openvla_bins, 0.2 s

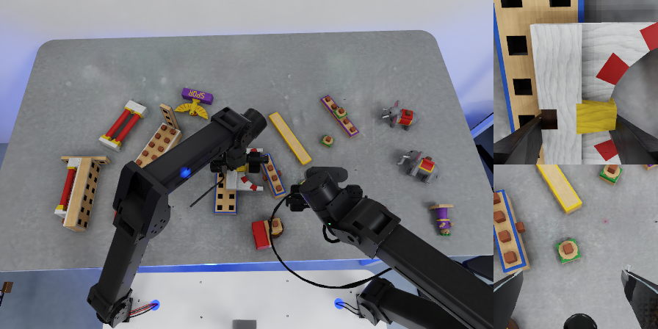R 170 61 745, 0 -23 97, 100 1 0, 78. L -30 20 884, 0 41 91, 100 2 0, 53. Camera 847, 0 -41 -91

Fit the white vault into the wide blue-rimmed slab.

128 128 128 128 128 128 224 128 128 129 128 128 128 35
